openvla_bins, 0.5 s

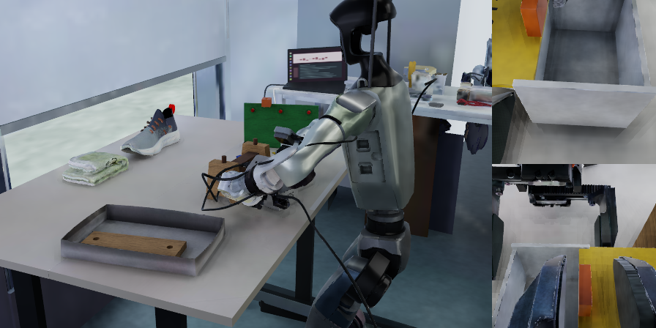R 62 30 1380, -58 58 -57, -79 -21 58, 24. L 63 91 1352, 53 26 80, 79 17 -58, 79. Camera 549, 0 -94 -33

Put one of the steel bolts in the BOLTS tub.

130 115 127 128 128 129 71 119 130 116 128 128 128 233
